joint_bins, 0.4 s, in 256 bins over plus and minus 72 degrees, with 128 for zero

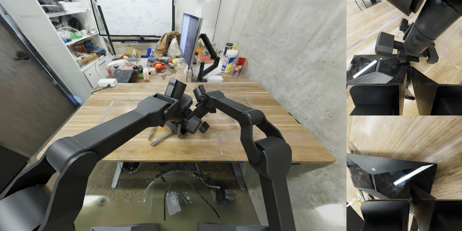R joints 15 137 117 -52 -20 59, 498 -52 41, 19 41 -89, -61 -67 -43, 0. L joints -31 107 88 -28 5 11, 432 -24 163, 55 -43 -72, -67 -74 -7, 7. Camera 84 27 539, 69 1 -72, 0 -100 -1

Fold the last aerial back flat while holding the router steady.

128 127 128 128 128 128 1 129 126 119 134 129 129 20
